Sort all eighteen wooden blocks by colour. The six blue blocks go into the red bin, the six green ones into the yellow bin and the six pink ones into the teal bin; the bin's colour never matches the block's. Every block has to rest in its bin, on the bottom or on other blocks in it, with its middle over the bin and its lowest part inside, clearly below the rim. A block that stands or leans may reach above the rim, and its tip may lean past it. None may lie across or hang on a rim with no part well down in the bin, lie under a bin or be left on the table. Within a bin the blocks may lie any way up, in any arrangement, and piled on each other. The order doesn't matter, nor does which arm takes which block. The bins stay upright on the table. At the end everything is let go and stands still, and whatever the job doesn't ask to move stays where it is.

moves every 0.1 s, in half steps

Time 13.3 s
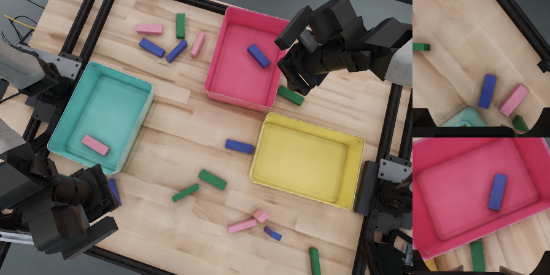C580 R556662312466591524561501580050 L437658247513598483414502449048

R538524462515480512500 L503574478511536509500
R527534479509484510500 L501572489509530508500
R519534487506488504500 L497572497511528509500
R511512501506492504500 L494558506511520509500
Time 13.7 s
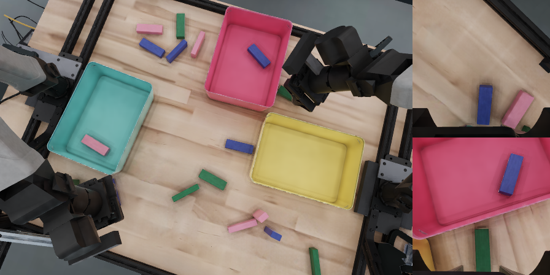C580 R560671306462589524554500584050 L438667244508598484408501462048

R504508505503494503500 L495550504509516508500
R500512506 L496546501506512504500
R500510506 L499540503506508504500
R501514502500498500500 L496540508508506506500
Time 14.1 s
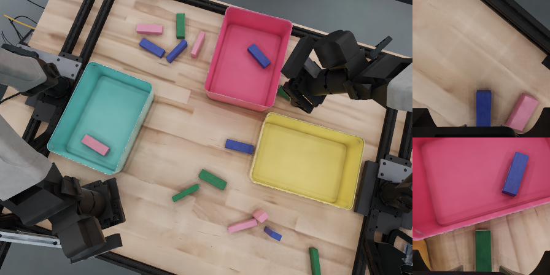C580 R559674307461589524552500585050 L438671243506599484406500467048

R496512506 L497538505508504504500
R496506506 L497534505508504504500
R497506505501498502500 L496534506508502504500
R494504506 L497534505508502504500
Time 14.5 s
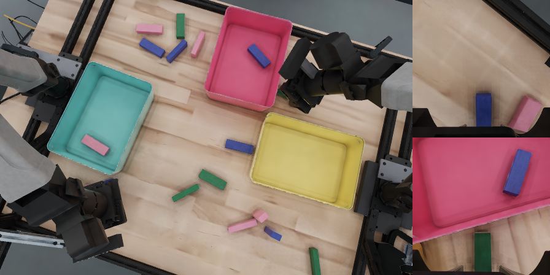C580 R559676307461589524552500586050 L438674243506599484405500468048

R494502506 L497530505506502504500
R494502508503498501500 L499528504506500504500
R491500511 L503528501
R490502514503498503500 L506530500505498503500
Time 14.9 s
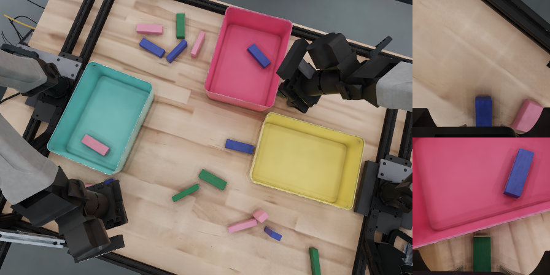C580 R558678308461589523551500586050 L438675242505599484405500469048

R493498511 L506526500
R494492508 L505520503
R494490508 L503516503
R494490508 L503516503
R494490508 L503516503
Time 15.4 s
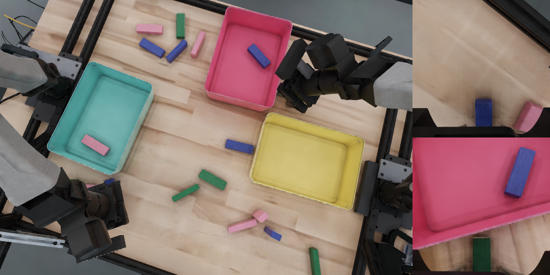C580 R558679308461589523551500586050 L438677242505599484405500469048

R494490508 L503516503
R494490508 L505512503
R494490508 L504506501
R494490508 L504500499
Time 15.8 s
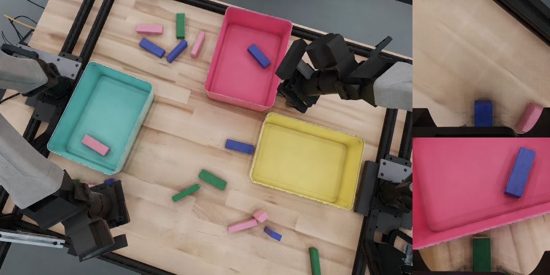C580 R558679308461589523551500586050 L438679243504599486405499469048

R494490508 L503498497
R494490508 L503498497
R494490508 L503498497
R494490508 L503498497
R494490508 L503498497
R494490508 L503498497
R494490508 L503498497
R494490508 L503498497
R494490508 L503498497
R494490508
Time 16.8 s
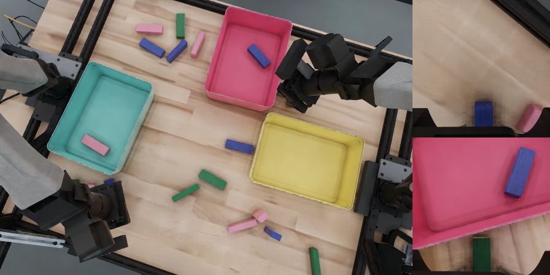C580 R558679308461589523551500586050 L438678242504599486405500469048

R494490508
R494490508
R494490508
R497496503503498503473 L500500500500500500473
R500500500503498503473 L500500500500500500473
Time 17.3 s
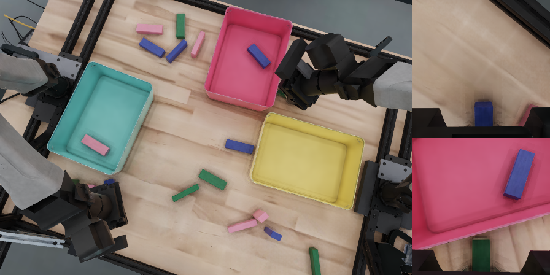C580 R557679309460588524551500586029 L438678242504599486405500469029

R503500497503500501478 L500500500500500500476
R500500500500500500500
R500500500
L500500500500500500504
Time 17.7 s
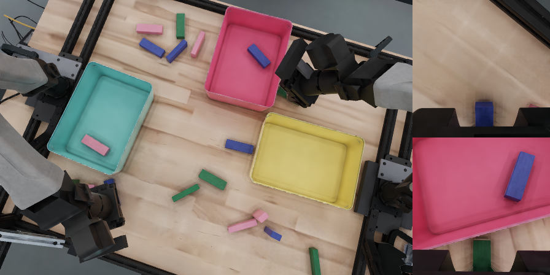C580 R557679309459588524551500586021 L438678242504599486405500469021

R500500500500500500514
R502498499500500500480
R502498499500500500477 L500498500
R499498498498500501480
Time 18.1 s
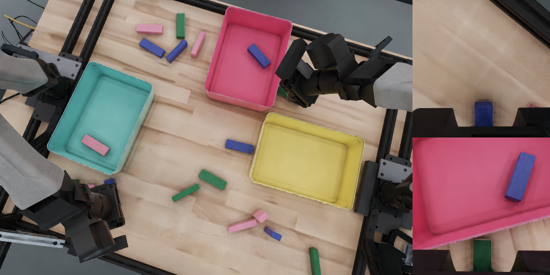C580 R557679309459588524550500586021 L438678242504599486405500469023

R502498499499502498481
R502498499499502498481
hold
hold
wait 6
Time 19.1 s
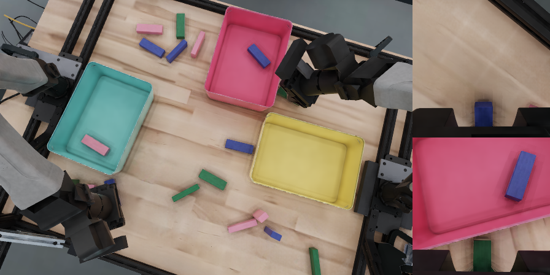C580 R557679308459588524551501586021 L438678242504599486405500469023

hold
R498468507506500504490
R497438511509502508490
R494414519515502512490
R487390519518504515490 L502490493497500499489
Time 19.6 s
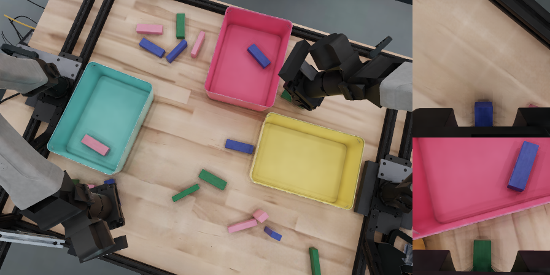C580 R560676305462590521551502586021 L438678242504599486405500469023

R486374515520506517490 L503480484492502496489
R489372506518508515490 L505474477490502495491
R494378487517508513490 L500450475490504495479
R499384473515508514490 L497428472490506495479
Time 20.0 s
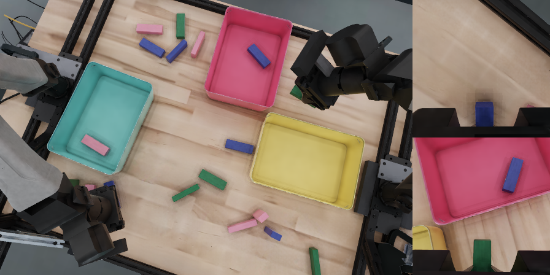C580 R562661301462589523554501584021 L439675241504599486405500469021

R501412466513506513490 L500406475489504493480
R500438468510504511490 L503394476487504494490
R502462468507502508490 L504392480487502494490
R505476452506498506490 L520402496487496494490
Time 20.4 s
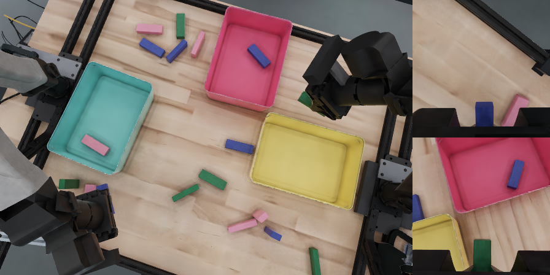C580 R563653294461588525554500584021 L440662239505599485405500469020

R507484437506496506490 L534412514489490493490
R506488448504496505490 L531434517490490495490
R503498446504496505490 L544444530490484495490
R501510441504494507490 L549450541492482494490
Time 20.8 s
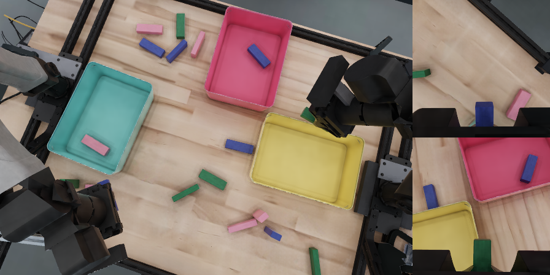C580 R564653283460589524551500586021 L445654243506599485408500462020

R501532432504492507490 L557456553494478494490
R500542441505494509490 L562458555492476494490
R499554460504498507490 L562466560494476494490
R502562474501502504490 L559474563494474494490
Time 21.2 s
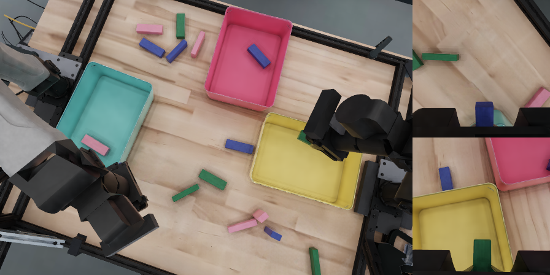C580 R564662273458588522546500589021 L455651252509599486415500447020

R502556487501504502490 L558484561496476495490
R501550491500506500490 L558490561497476497490
R501544496 L558496561499476498490
R501538497 L560500560500476500490
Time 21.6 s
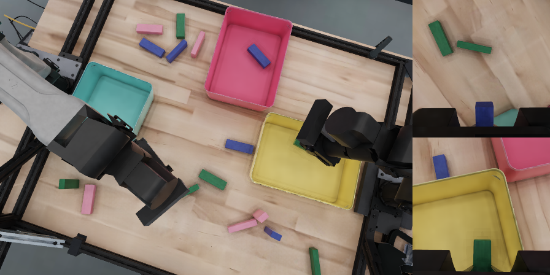C580 R564670271460589522548500588021 L465650263512598487425500434020

R502530499 L560502560500476500490
R500524500 L561508562501476502490
R496520501 L557508563501476502490
R495520504 L558506561501478502490
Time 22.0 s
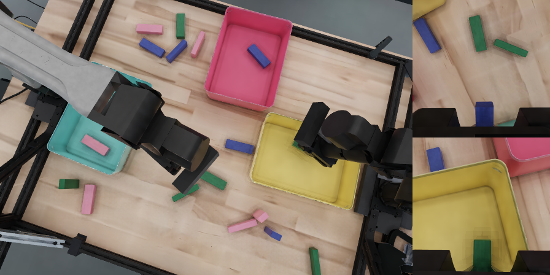C580 R565674271460589522549500587021 L476651274514598489436500423020

R494516506 L558502561500478500490
R492516507504502505490 L560504560500480500490
R492510509504502505490 L559504563500480500490
R497506505 L559504563501480502490
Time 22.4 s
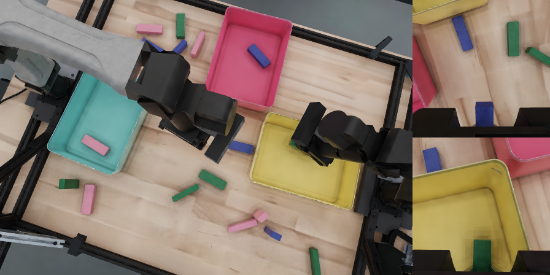C580 R564676272460589523549500587020 L486651284515598491448501415020

R499504503 L559504563501482502490
R497502503 L559504563500482500490
R497502503 L559506563500482500490
R497502503 L557506563500484500490
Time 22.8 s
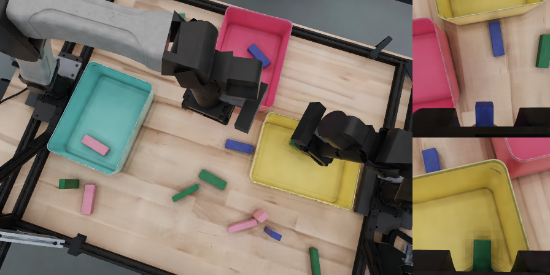C580 R564676272459588524550500587020 L496650295516598494459501409020

L559512563500484500490
L559514563500484500490
L558522561499486503490
L556526562499488503490
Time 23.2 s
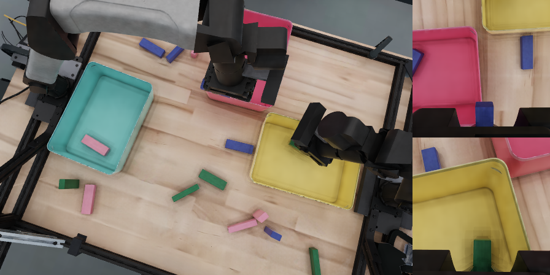C580 R564676272459588524550500587020 L506652306517598496469501405020

L555540558498488501490
L551548553498490501490
L537562541499494504490
L525570530499496504490
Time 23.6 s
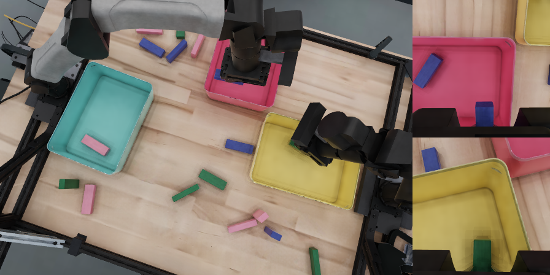C580 R563676272459588524550500587020 L514659315517599497476501403020

L514552516
L503548509499500504490
L494554506499502509490
L489552506499502509490
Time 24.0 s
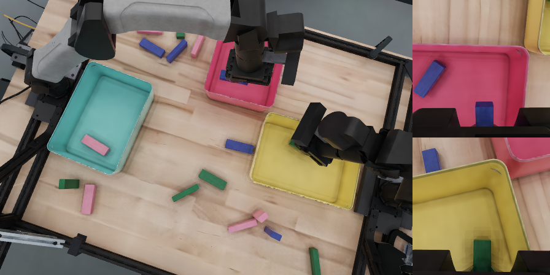C580 R563676272459588524550500587020 L517664316519598497477501403020

L483558506498502513490
L483558506497500511490
L485550505499500509490
L482548502499502511490
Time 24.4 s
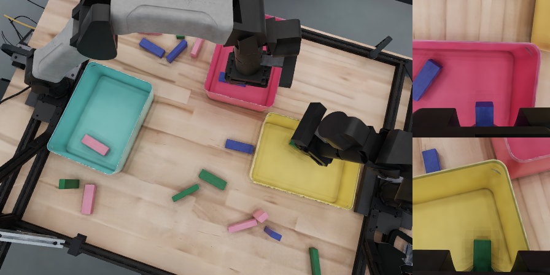C580 R563676272459588524550500587020 L516668317517599497477501403020

L484544501499502509490
L488540502499502509490
L485542501499502509490
L489540497498502507490
